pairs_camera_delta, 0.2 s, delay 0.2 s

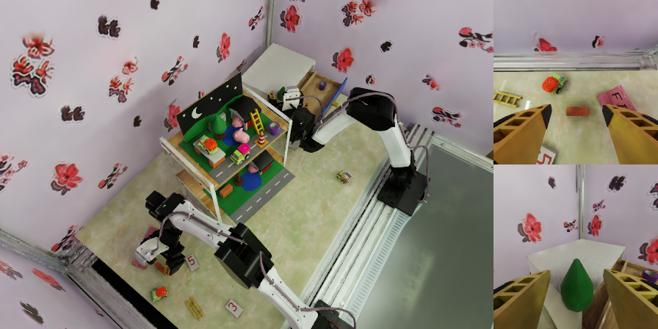R 132 -261 1153, -16 -89 43, 99 -14 8, 70. L -264 295 942, -42 85 32, -80 -52 31, 72. Camera 1024, 0 -52 -86

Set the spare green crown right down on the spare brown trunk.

R: position x=+0 y=+0 z=+1 rotation rx=-0.3 ry=+0.2 rz=+0.0 grip=+1 | L: position x=+0 y=+0 z=+0 rotation rx=-0.1 ry=+0.1 rz=+0.0 grip=-1
